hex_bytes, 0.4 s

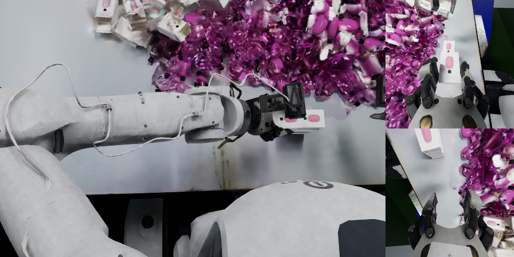R 569 688 185, -33 94 5, 15 0 99, 65. L 323 679 138, 90 43 9, 9 0 -100, 51. Camera 852, 14 98 16, 99 -14 0

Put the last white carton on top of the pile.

80080080080080080075982E7F18847958B882999A
